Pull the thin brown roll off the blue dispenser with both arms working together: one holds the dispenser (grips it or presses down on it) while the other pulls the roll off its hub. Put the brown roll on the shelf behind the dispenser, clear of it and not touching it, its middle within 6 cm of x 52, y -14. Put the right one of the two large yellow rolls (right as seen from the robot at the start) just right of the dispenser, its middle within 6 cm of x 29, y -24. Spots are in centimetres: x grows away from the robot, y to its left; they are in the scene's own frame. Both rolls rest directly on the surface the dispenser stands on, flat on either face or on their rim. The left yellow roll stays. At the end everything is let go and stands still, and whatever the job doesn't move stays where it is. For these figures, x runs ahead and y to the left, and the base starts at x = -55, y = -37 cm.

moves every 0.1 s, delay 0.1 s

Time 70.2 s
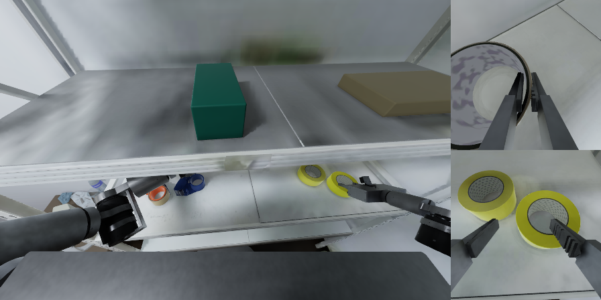C547 R643649335497572570600502503061e677580230 L484661384533577554585500448008e414608297 E500547

R537499499497504499500 L500512500e497499502
R523499500498502499500 L501508500
R515499500 L500508500
R507500500 L500504500500500500526
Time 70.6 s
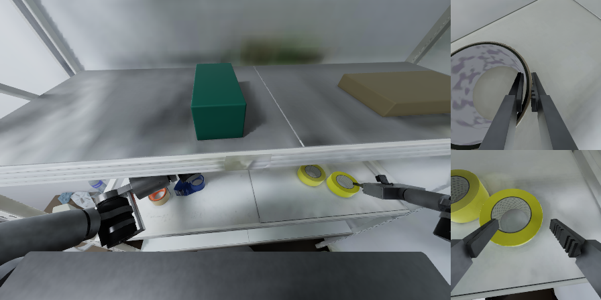C547 R657648335501574567600501497061e679572229 L484666384534577554585500447008e414608297 E500547

L500501500500500500526
L500501500500500500512
hold
hold
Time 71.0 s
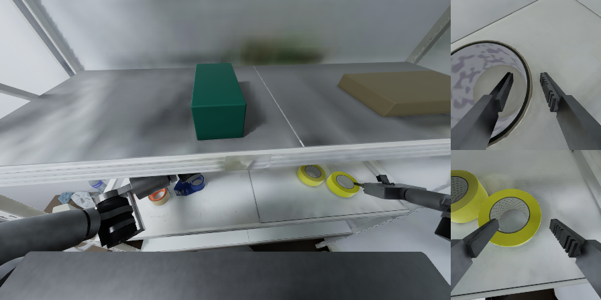C547 R658648335501574567600501497061e679571229 L484667384533577555585500447033e414608297 E500547

hold
R501502502 L500494499
R502504503500501500500 L499489498
R504508508 L497480495
R506512513 L495473493
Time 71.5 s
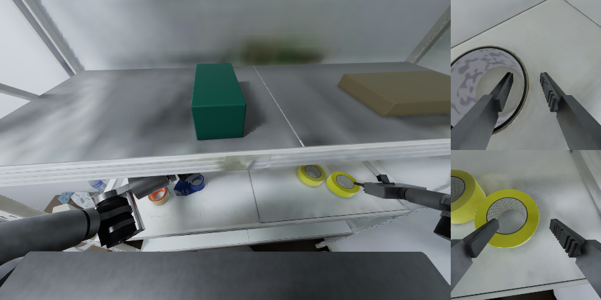C547 R660649336502574567600500497061e678572230 L484663383534577554585500447033e413609297 E500547

R507514516500501501494 L488479487501499500500
R508517517500501501494 L481485482502498500500
R506515514 L472490474502497500500
R503514510 L466491469502496499500
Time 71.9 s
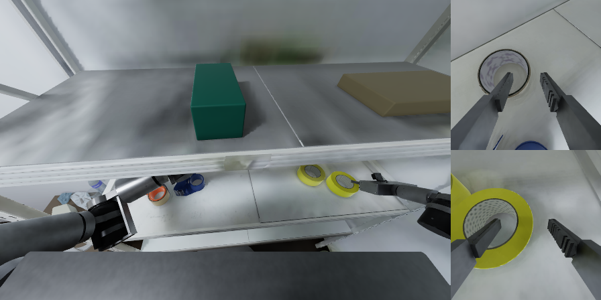C547 R663657343503574567600500496056e677580234 L476652375533575557587500450033e404615292 E500547

R501514508 L465493467502495499500
R500515507 L464493466502495500500e483527467
R500515506 L468493470502496500500e489525466
R500515505 L472494473501496499500
